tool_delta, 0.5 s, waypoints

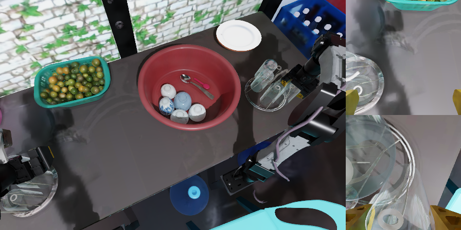R 484 655 408, 10 99 5, 61 -2 -80, 54. L -394 510 99, -14 80 58, 95 -5 31, 94. Camera 808, 0 91 41, 100 0 0

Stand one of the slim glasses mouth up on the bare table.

R500498393507517500489 L505678525415555540500
